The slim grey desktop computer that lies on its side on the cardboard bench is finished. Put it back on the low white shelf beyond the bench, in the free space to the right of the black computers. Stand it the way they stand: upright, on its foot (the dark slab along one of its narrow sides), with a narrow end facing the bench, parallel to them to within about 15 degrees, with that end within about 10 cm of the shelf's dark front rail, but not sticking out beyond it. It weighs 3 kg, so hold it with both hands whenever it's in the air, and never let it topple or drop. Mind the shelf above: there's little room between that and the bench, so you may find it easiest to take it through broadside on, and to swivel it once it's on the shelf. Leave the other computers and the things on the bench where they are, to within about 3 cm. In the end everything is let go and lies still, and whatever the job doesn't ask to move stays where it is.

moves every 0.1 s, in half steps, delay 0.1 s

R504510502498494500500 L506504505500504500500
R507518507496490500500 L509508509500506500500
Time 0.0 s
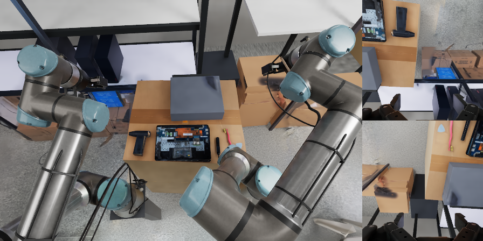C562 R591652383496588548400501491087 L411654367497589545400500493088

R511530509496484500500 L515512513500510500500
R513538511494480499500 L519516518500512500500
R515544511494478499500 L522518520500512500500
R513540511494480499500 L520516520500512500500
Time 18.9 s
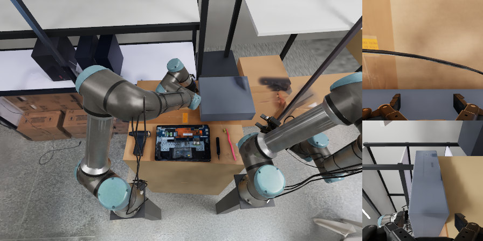C562 R602743382427500569500600500087 L521747418542591501497500600088

L508498499
L508500499
L506500499
L504500498
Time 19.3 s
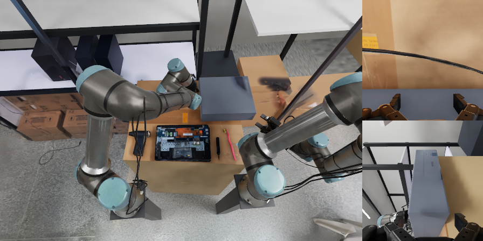C562 R602743382427500569500600500087 L522747418542591501497500600088

L504500498
hold
hold
L500500500
hold
L498500500
L496498500
L494498499
L494498499
L496498500
L496498500
L496498498
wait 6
R498500502 L500500502
R496500502
R496500504 L498498502
R495500506 L498496502
R495500506 L498496502
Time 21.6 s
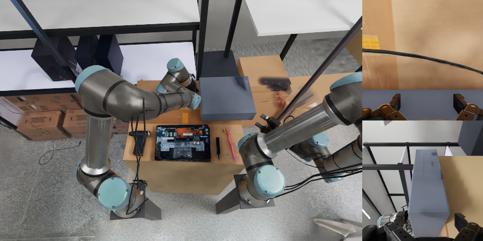C562 R602743383427500569500600499087 L521747418542591501497500600088

R495500506 L498494502
R494500505 L498494502
R494500505 L498494502
R493500507 L498494502
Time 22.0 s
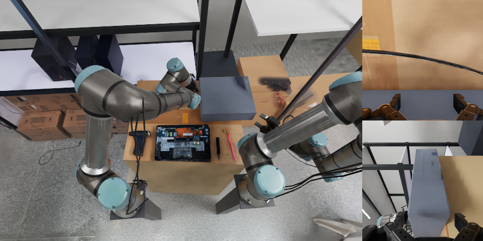C562 R601743383427500569500600499087 L521747418542591501497500600088

R493500507 L498494502
R495500508 L498494502
R495500508502498500500 L498494502
R495500506 L498494502
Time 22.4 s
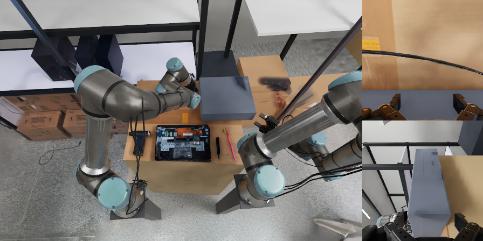C562 R600743384427500569500600499087 L521746418542591501497500600088

R495500506 L498494502
R495502506 L498494502
R495502508 L498494502
R495502508 L498494502
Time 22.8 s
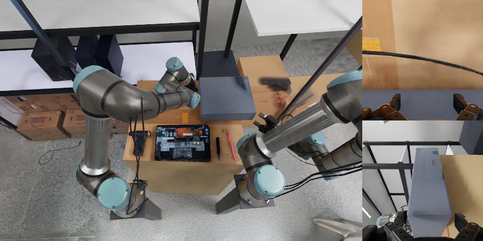C562 R599743385427500568500600500087 L520745418542591501497500600088

R495502508 L498494502
R495500506 L500496502
R495500506 L498496502
R495500506 L498496502
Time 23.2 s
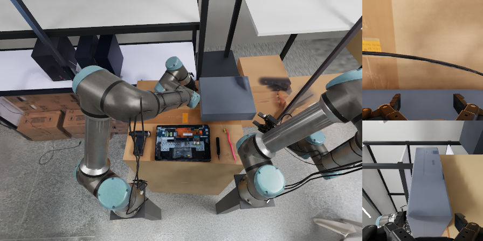C562 R599743386427500568500600500087 L520745418542591501497500600088

R495500506 L498494502
R495500506 L498494502
R494500505 L498494502
R494500505 L498494502
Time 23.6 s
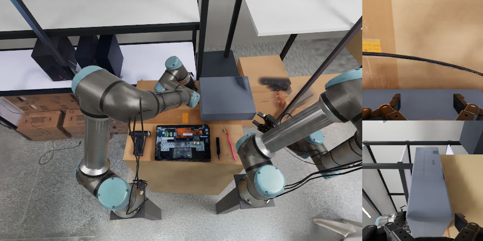C562 R598743386427500568500600500087 L519744418542591501497500600088

R494500505 L498494502
R494500505 L498494502
R494500505 L498496502
R494500505 L498496502
